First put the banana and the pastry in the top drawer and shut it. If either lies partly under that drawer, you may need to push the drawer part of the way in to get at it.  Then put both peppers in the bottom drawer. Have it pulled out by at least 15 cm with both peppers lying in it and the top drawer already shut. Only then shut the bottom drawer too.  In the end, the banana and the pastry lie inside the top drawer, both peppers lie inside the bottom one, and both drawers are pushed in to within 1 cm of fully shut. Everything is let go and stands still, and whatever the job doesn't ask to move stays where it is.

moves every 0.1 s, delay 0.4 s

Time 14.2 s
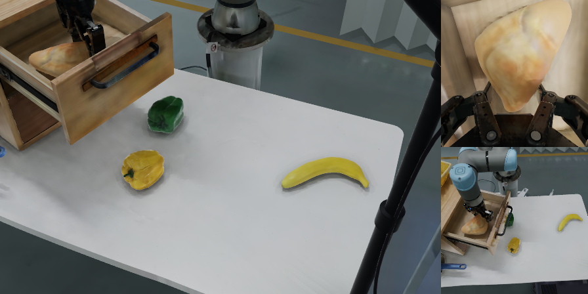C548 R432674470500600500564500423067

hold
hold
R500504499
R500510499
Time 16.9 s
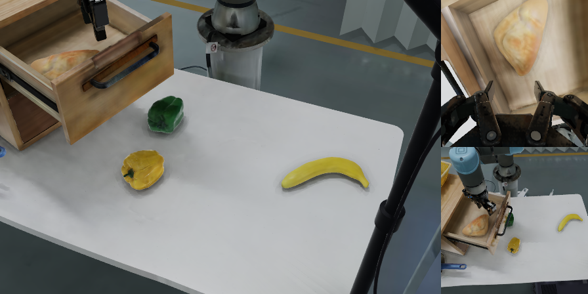C548 R440655469500600501545500411064

R508486500500505500500
R504492500
R502495500
R501496500
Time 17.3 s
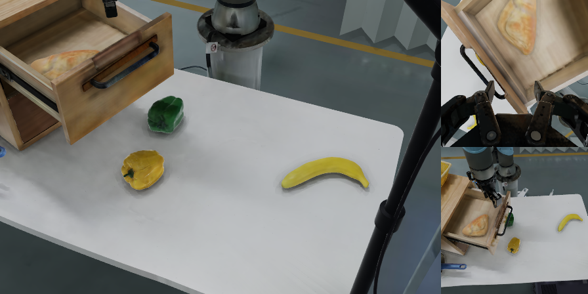C548 R449641468500600500525500403064

R500498500
hold
hold
R505506494
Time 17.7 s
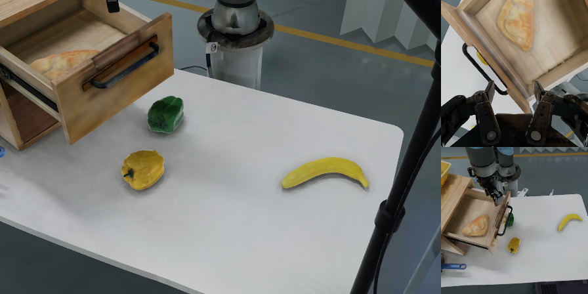C548 R450639468500600501521501402064

R522522477
R549545452
R583574429500501500500
R575567438
R605588429
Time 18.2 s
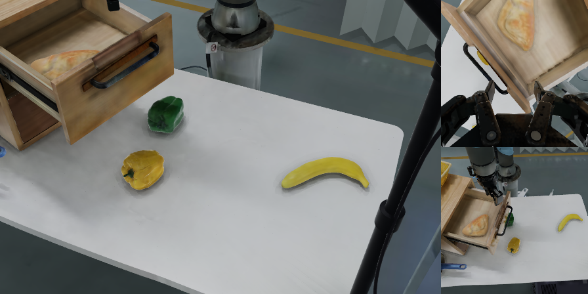C548 R451638467500600500521500402064

R582568449
R614590444501502500500
R590571460
R624594460
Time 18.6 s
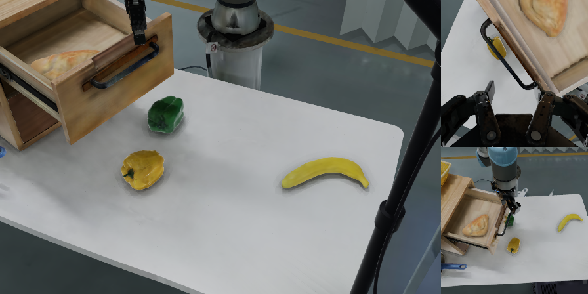C548 R465651454500600500521500402064

R598574473
R629595478500502500500
R600575487
R625592496
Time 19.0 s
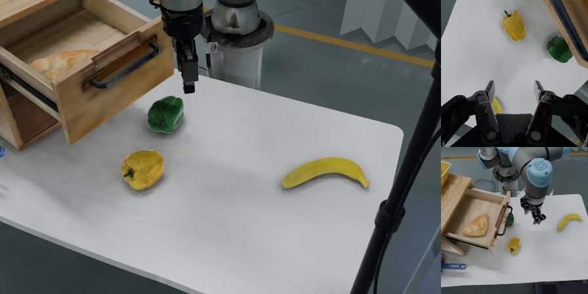C548 R489669440500600500520500402064

R596571501
R613583511
R585564511
R594571520501501500500
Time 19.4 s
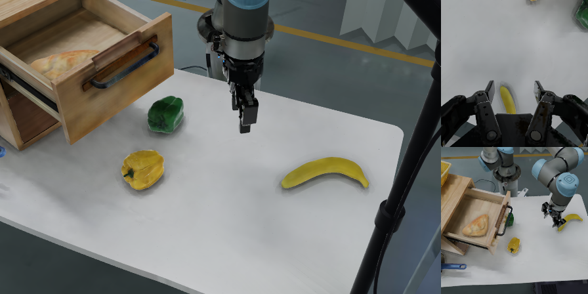C548 R516689433500600500519500402064

R589568525
R576559525
R555544520
R533529514
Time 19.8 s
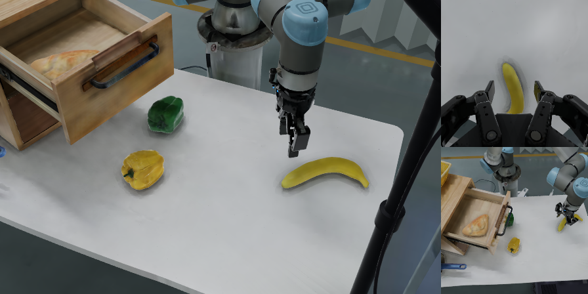C548 R541706433500600499518499402064

R517517508
R508510505
R503507503
R501505502
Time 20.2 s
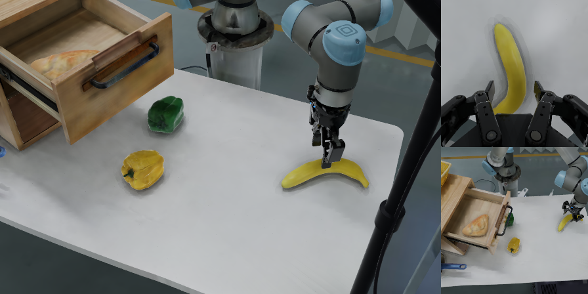C548 R559719438500600500518500402064

R500504502
R499503501
hold
hold
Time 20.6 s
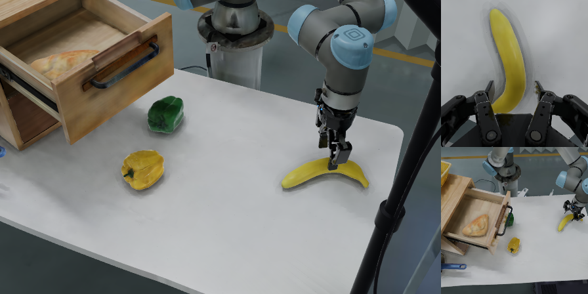C548 R562722439500600500517500402064

hold
hold
hold
R500504500
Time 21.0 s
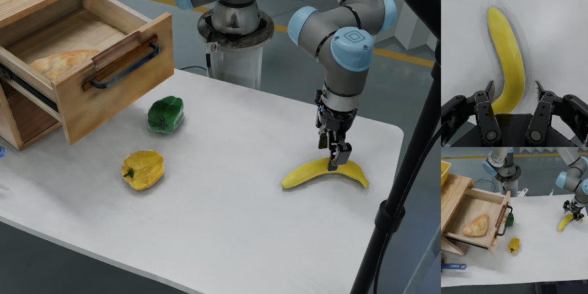C548 R563723440500600500517500402064

R500510500
R500515500
R500520500
R500520500
R500519500
R500515500
R500512500
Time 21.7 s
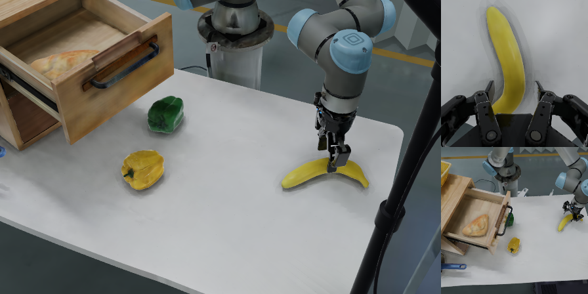C548 R562725439500600500517500402064

R500509500
R500507500
R501505500
R501503500
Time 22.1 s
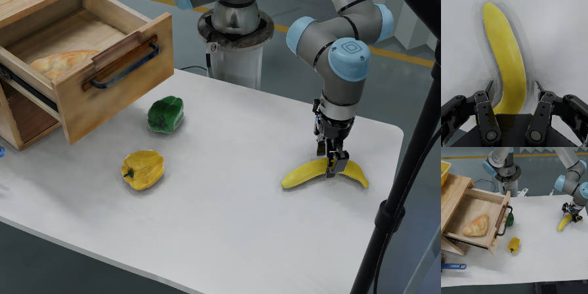C548 R562729439500600500517500402064

R501502500500500500460
R500501500500500500460
R500501500500500500460
hold
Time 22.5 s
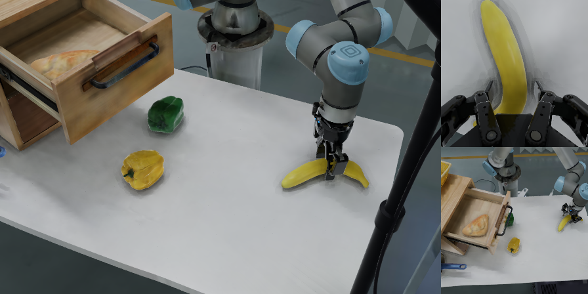C548 R562731439500600500517500402064

R500500500500500500460
R500500500500500500461
R500500500500500500462
R500500500500500500463
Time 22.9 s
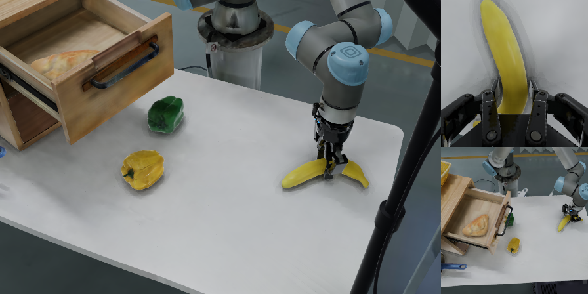C548 R562731439500600500517500402044

R500500500500500500463
hold
hold
hold
